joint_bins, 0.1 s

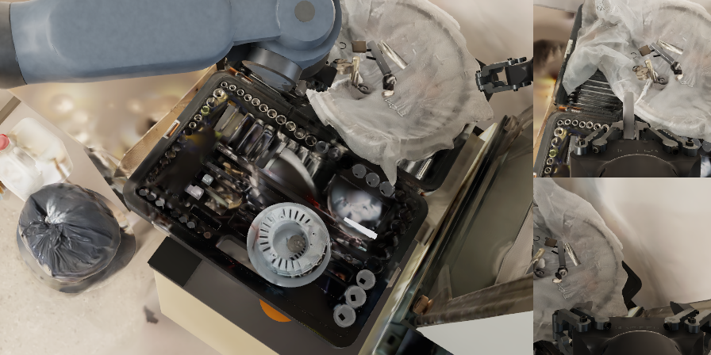R joints -102 -71 45 86 128 -28 3, 674 -265 231, 54 -8 -84, 43 -83 36, 103. L joints 150 62 -119 -89 -153 31 -68, 590 13 146, 36 -15 -92, -13 -98 11, 17. Camera 143 51 870, 36 -4 -93, 29 -95 15

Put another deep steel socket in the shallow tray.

128 128 128 128 128 128 128 255 125 126 135 126 127 127 134 7
